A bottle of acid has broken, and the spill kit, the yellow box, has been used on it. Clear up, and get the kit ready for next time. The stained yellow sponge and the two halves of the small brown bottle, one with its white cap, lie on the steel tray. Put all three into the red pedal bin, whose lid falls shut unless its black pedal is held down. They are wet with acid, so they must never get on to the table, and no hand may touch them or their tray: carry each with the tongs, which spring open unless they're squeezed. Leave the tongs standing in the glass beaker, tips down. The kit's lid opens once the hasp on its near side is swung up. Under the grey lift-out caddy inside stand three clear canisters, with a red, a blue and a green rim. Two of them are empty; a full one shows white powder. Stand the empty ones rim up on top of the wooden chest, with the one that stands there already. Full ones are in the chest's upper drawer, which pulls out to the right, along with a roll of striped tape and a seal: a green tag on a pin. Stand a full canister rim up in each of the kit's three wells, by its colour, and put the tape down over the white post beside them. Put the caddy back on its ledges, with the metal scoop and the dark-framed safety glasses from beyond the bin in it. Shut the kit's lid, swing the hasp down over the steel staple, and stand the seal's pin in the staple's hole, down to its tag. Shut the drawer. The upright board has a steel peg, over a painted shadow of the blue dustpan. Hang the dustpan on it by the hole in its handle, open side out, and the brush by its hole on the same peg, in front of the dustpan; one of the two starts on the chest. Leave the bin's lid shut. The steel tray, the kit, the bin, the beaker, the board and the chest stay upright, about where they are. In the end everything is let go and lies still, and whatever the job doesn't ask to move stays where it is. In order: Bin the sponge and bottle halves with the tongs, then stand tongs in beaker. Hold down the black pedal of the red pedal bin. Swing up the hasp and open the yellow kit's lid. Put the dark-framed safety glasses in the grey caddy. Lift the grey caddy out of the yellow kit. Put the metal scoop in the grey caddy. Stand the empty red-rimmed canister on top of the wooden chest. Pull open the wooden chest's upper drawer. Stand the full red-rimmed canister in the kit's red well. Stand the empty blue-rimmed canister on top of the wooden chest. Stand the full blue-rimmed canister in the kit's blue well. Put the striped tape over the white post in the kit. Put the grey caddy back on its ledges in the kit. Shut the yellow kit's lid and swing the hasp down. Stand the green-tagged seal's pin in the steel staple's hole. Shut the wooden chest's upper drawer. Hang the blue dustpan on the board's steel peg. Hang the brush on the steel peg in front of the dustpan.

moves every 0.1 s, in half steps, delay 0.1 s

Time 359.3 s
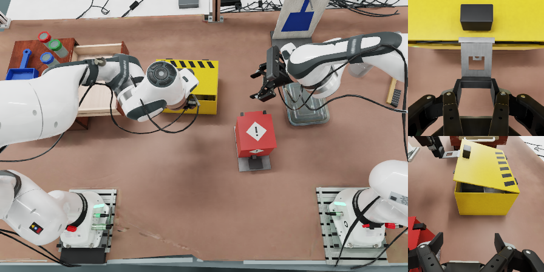C571 R535720376430571505508501600089e647605311 L469717352498597523600503494045e388592276

L494518514499508494490
L492516515499508494490
L493514517498508492490
L493510517499508494490
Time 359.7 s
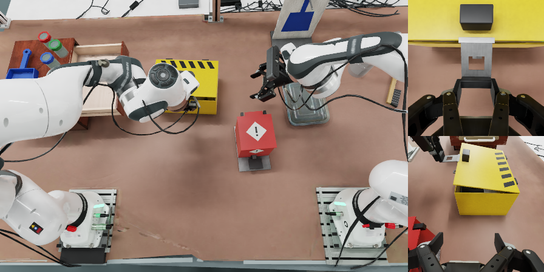C571 R535720376430571505508501600089e647605311 L469720352498598521600504494045e390592277

L493504517501508493490
L494500519501508493490
L494496519501508493490
L494494519501508493490
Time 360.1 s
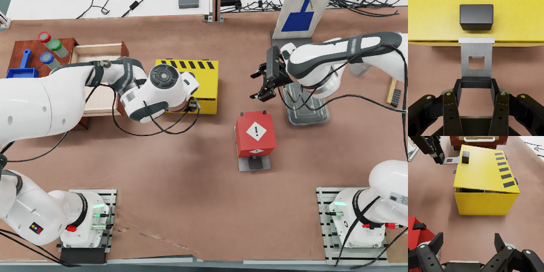C571 R535720376430571505508501600089e647605311 L468721352498598520600504494045e390593279

L494494519501508493490
L494494519501508493490
L494494519501508493490
L494508514501506493490
L495520512501506493490
L497532508501504493490
L497540504499504494490
L499544503501502493490
L501544502501502493490
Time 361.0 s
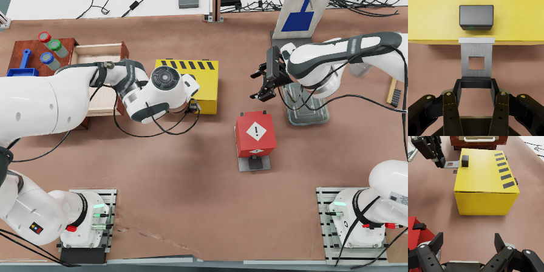C571 R535720376430571505508501600089e647605311 L468726351497598519600504494045e392594281

L500544504501502493490
L500548509499504494490
L499554516501504493490
L500560522505504493490
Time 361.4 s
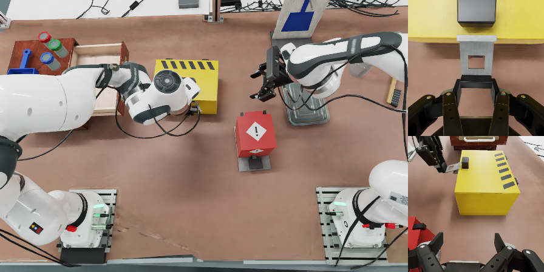C571 R535720376430571505508501600089e647605311 L469731351497598518600504495045e394596284

L500552527514504493490
L501542529521504492490
L499528525525506492490
L499516521525506492490
